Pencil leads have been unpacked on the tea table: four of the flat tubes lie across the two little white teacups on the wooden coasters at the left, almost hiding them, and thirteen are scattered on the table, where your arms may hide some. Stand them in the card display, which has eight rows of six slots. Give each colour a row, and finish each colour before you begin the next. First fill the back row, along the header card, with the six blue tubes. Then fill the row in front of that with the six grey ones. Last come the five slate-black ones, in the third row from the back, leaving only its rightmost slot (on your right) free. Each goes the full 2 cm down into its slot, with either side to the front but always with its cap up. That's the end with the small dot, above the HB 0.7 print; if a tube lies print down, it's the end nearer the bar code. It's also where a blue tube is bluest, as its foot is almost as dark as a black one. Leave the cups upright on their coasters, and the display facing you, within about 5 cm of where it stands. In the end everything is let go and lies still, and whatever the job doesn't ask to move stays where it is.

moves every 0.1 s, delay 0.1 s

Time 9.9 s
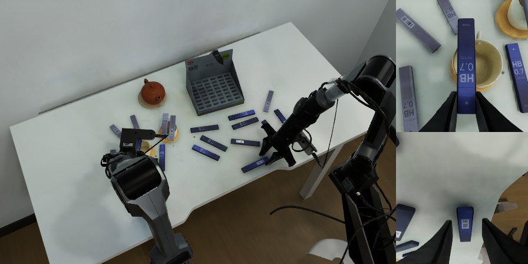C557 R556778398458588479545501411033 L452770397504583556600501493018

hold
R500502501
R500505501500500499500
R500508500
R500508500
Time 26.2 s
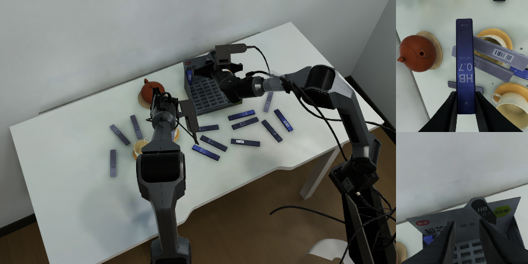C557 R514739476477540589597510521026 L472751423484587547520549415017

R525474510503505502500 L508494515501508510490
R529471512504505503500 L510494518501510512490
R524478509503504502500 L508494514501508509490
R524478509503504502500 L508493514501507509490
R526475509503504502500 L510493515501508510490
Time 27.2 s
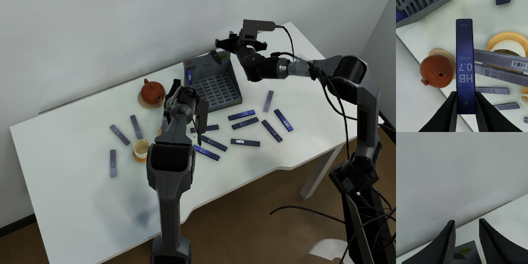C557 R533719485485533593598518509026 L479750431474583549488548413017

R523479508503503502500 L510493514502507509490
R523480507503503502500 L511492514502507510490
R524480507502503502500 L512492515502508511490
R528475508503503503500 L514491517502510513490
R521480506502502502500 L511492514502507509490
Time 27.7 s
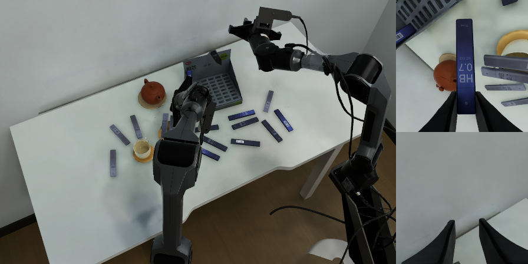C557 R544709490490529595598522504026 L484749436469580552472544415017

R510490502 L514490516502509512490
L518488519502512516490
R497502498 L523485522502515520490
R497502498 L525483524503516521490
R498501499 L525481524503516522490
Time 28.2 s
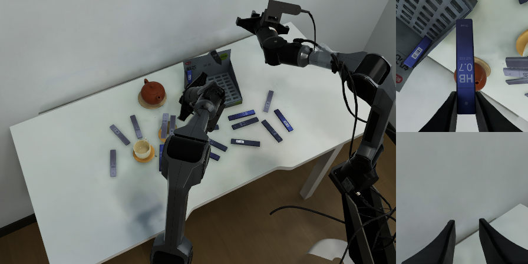C557 R549705491492527596597523502026 L492747442463573557452538421017

R498501499 L525480524504516522490
L525479524504515522490
L525479524504515522490
L524480525504515522490
L523480524504515522490
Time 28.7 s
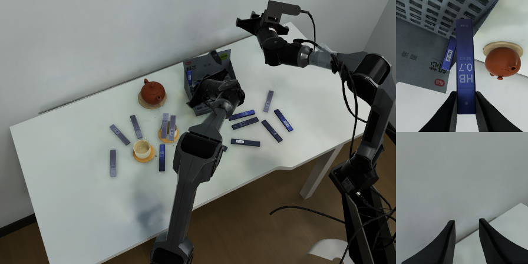C557 R548705491491528596597523502026 L502743451458561567428523435017

L522482525505514523490
L522483525505514523490
L520486526505514523490
L518488527505514523490
L514492527505514523490
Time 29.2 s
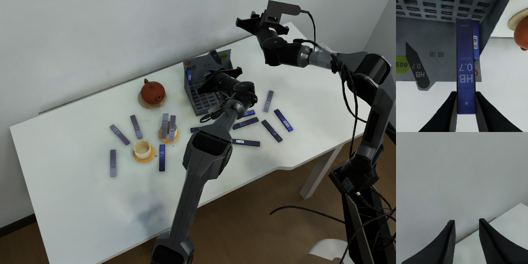C557 R548705491491527596597523502026 L510740460457546577413501451017

L511494527504514523490
L505498526504512518490
L499501525503509514490
L492503523503506508490
L489503520503503504490
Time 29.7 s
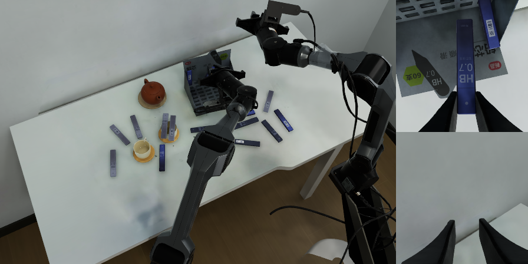C557 R548705491491527596597523502026 L513744469459535584409480464017

L492500515503502502490
L495499513503502501490
L499499511503502501490
L501498511503502501490
L500497510502502501490
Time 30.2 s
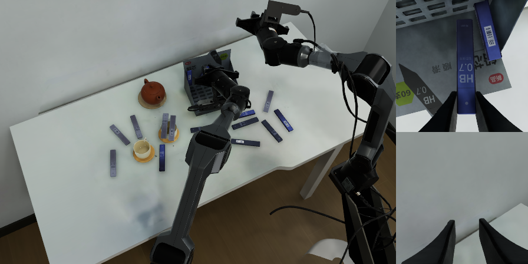C557 R548705491491527596597523502026 L509748473459534585409478465017

L500497509502502500490
L500498508502502501490
L500499507
L500499507
L501496506503502500490
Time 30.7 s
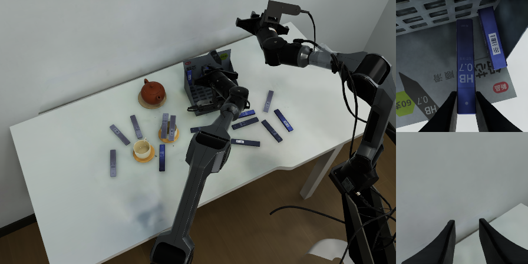C557 R548705491491527596597523502026 L509751475459534584409478465017

L500492506503502500490
L501490505503502500490
L500491505503501500490
L501491504503501500490
L501491504503501501490
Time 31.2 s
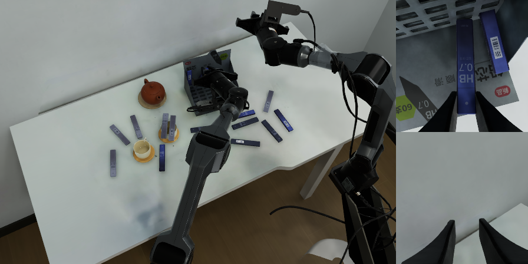C557 R548705491491527596597523502026 L508752475459534585409478465017

L501492504
L500494503
L500497501
hold
hold
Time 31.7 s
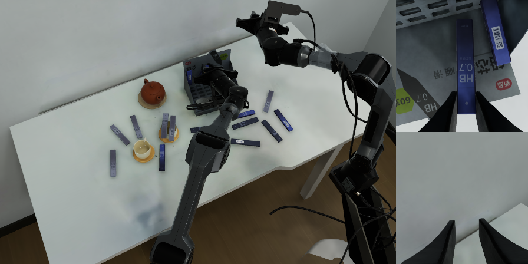C557 R548705491491527596597523502026 L509750476460532586409478466017

hold
L494502502
L488505504500498500490
L489505503
L493505502
L496503501
L499502501
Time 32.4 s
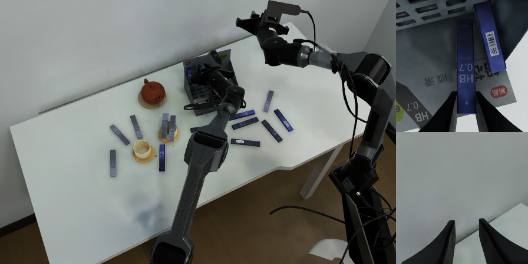C557 R548705491491527596597523502026 L505751477459532585409478464017

L501504500
L501508501499500500490
L501508500
L501508500
L502506499498500500490
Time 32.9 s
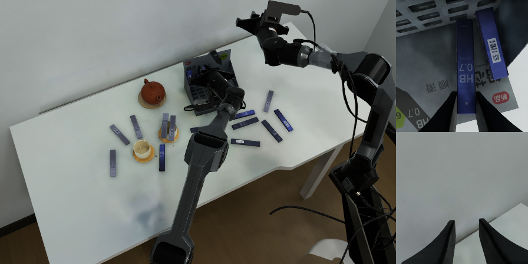C557 R548705491491527596597523502026 L506753478458532585409478464017

L503505498
L504505497
L505505496498501500490
L506505495
L507505493497501501490
L508505493497501501490
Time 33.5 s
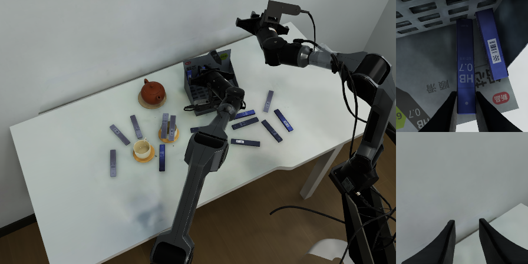C557 R548705491491527596597523502026 L506753477459532585409477465017

L508505492497502501490
L508505494497501501490
L509504495
L509503498499501500490
L510503499
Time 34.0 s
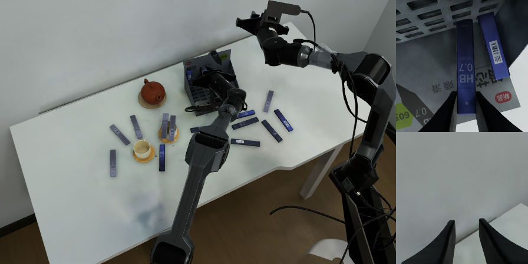C557 R548705491491527596597523502026 L507754476459533585409476466017

L511504500500501498490
L511504500500502498490
L507504499499502496490
L504504498499501495490
L502504498498501494490
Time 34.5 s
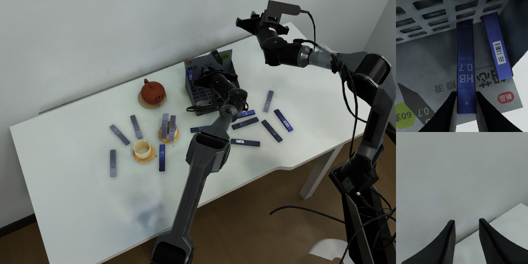C557 R548705491491527596597523502026 L509754477461533586408477467017

L500504498498501494490
L499503498498501494490
L498503497498500493490
L497502497499500494490
L495501496499499495490
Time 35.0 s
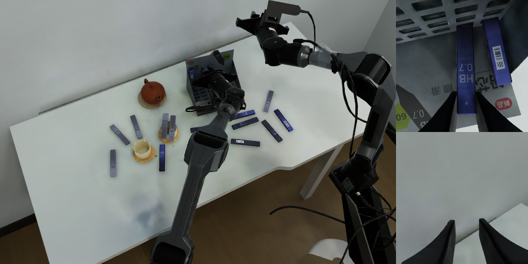C557 R548705491491527596597523502026 L508755477464536586407482469017

L497501497499499496490
L498501497
L499501498
L499500497
L499500498
L499500498
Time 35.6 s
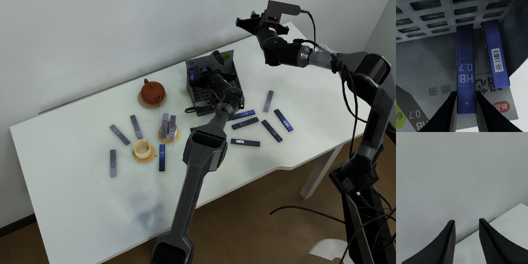C557 R548705491491527596597523502026 L508755476465538586406485468017

L499501498
hold
hold
hold
hold
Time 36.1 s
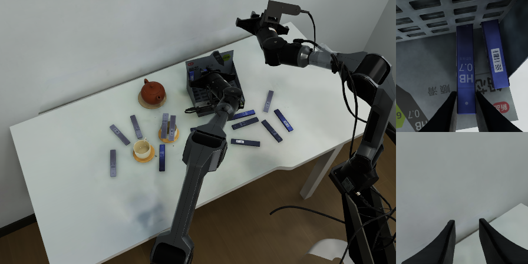C557 R548705491491527596597523502026 L507755476465538585406486468017

L497502503497500496490
L493504506495500491490
L491505509493500488490
L490506511493500488490
L491506510494500491490
L491507509495500494490
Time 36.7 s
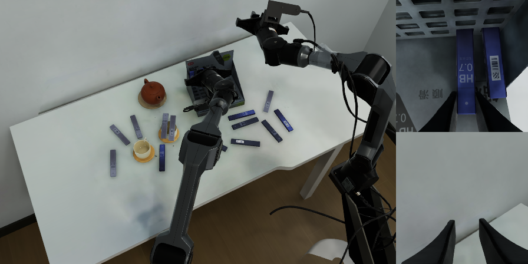C557 R548705491491527596597523502026 L504756478469549582406497466017

R501510497497500504500 L493507506497500497490
R502521495494500508500 L496507505
R502529493492499511500 L499505503
R503531492491499512500 L500504503
R504530492490500512500 L500502503500501501514
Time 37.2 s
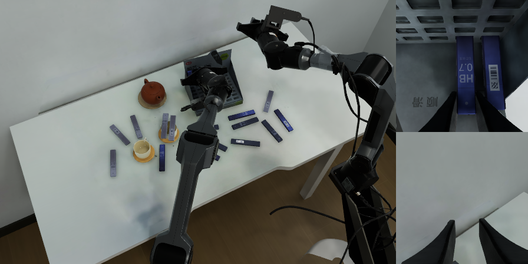C557 R549712489488533594595531501026 L502758479470553579406500465017

R504529493490500512500 L501501503500502501509
R504529493490500512500 L501500503500502502505
R504530492490501512500 L501500502
R504529492490501512500 L504496494
R503527492490500512500 L507492486
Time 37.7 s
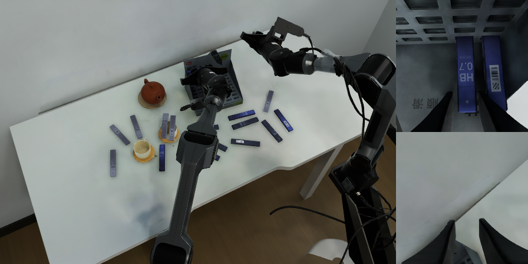C557 R550724485482543588589546496026 L502758479471553579406499466026

R503527492489500512500 L508489479501498498506
R503526491489500511500 L511484476502496495506
R503526491489501511500 L507487478503490490500
R503526490489501511500 L500491481502486487500
R503525490489501511500 L492496481501482486500
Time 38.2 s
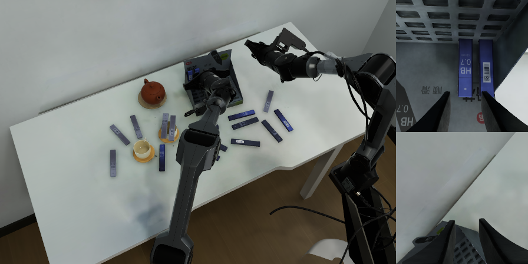C557 R551735481475553581581558487026 L504755472470554578408506461031

R502525490489501510500 L485500479500480485500
R502523491488501510500 L483501476500479484500
R502523491488502510500 L482502475500479484500
R502523490488502509500 L480501474499478484500
R502524489487502509500 L478501473499478484500
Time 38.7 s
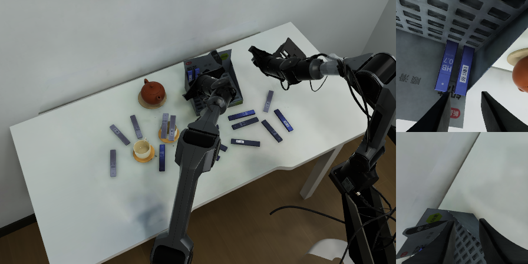C557 R552744476468561573571566476026 L499755465463560571424524440031

R502524489487502508500 L477501472499478484500
R502524489487502508500 L477502471499478485500
R501524489486502508500 L477502471499477485500
R501525489486502507500 L477503470499477485500
R501525488485502507500 L478503469500477485500
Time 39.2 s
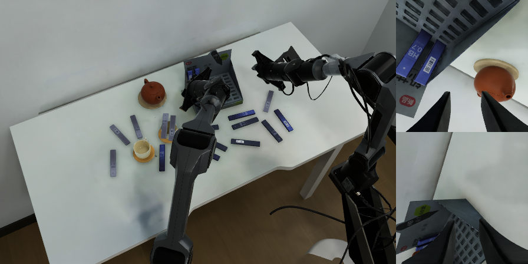C557 R552751472462568563562569463026 L491755455458569559450537422031

R501525488485502506500 L479503469500478485500
R501523487485502506500 L479502469500478485500
R501523487485503505500 L480502469499477485500
R501522487484503505500 L480502469499477485500
R500521487483504505500 L481503468499477485500
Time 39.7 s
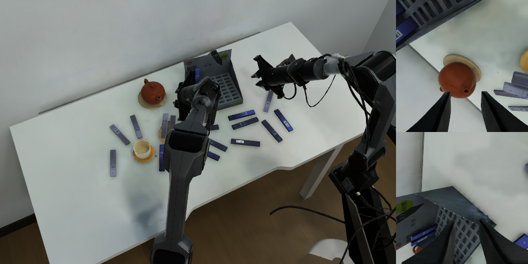C557 R552757467456574550554567449026 L484755445458577548483545412031

R500520487483503504500 L481504468499477485500
R499518488484503504500 L481504468499477485500
R498515490485503504500 L482504468499477486500
R497513491485504504500 L483504468500477486500
R497512491484504504500 L483504468500477486500
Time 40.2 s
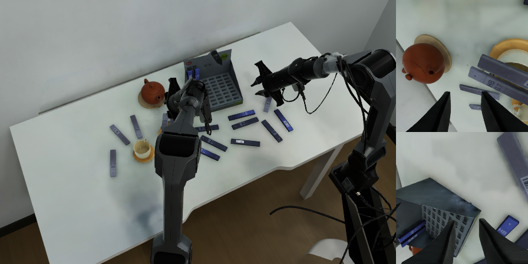C557 R551763461453581535548557433026 L476756434462585536518545413031

R497511490484504503500 L484504468499477486500
R497511490484504503500 L485504468499478485500
R496510490484504503500 L485503468499478485500
R496510490484504502500 L486504468500477486500
R496509491484504502500 L486504468499477486500
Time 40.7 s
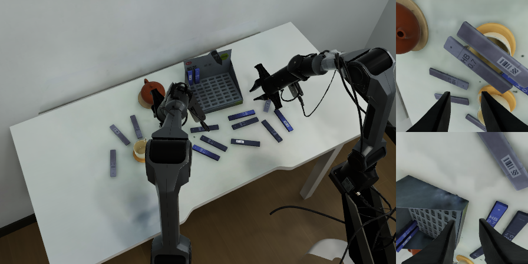C557 R550766456451584521542544421026 L470757423469591526551539423031

R496509491484504502500 L487504469500477486500
R497508491484504501500 L488504470500478486500
R497508491484505501500 L489504471500477486500
R496507491484505501500 L490503473501477486500
R496507492483505501500 L491503474501477486500
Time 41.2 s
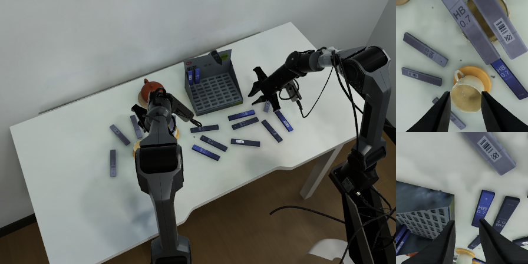C557 R549768452450586506538528412026 L463758411479596518578527443031

R496507492483504501500 L492503474501478486500
R497507493483504500500 L493504476502478486500
R498507494483505500500 L493504477502478486500
R498510496485504500500 L494504480502477487500
R499512497487504500500 L496503483502477487500
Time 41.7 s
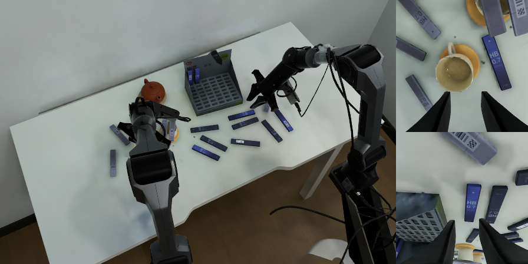C557 R547770449449586490533509406026 L459759401492598516594513470031

R499514499492503500500 L498507488501481489500
R499514500495502500500 L501509492501486491500
R498512501497502501500 L502510495501490493500
R498510502 L502510497500494496500
R498508503 L502511498500496498500
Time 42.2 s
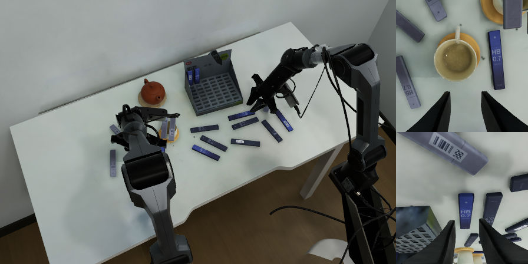C557 R548774448450585484532501405026 L458761398500598517600502490031

R499509503 L502513497
R499509503 L503514497
R500509503 L503512497
R500508502 L503509497
R500506502 L503507497
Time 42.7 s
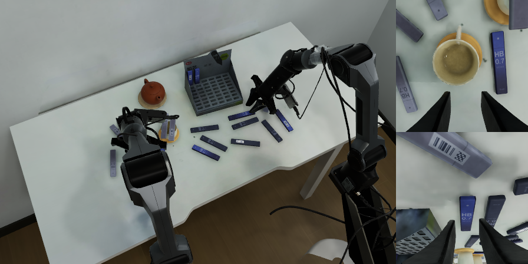C557 R547775448449585484532501405026 L458764398500598518600502492031

R500506502 L503506497
R500506502 L503505497
R500506502 L503505496
R500504502 L503504497
R500502501 L502503498
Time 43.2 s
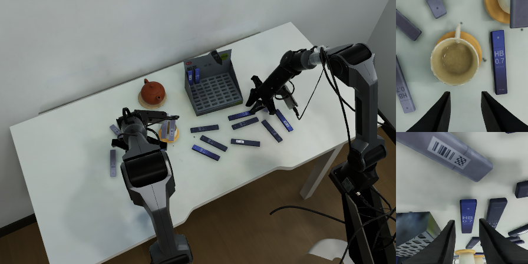C557 R547776448449585484531500405026 L458765397501598518600501493031

hold
hold
hold
hold
R503503499
R504506499500500499500
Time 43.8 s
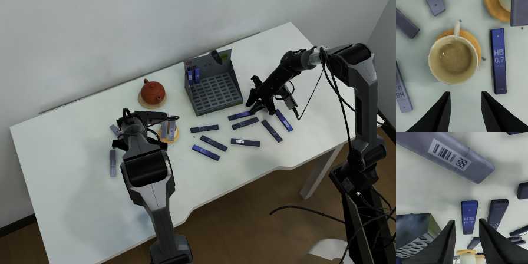C557 R547777449449584484530500405026 L458766397501599517600500493031

R504505499
R502506499
R501507499
R501507499
R501508499
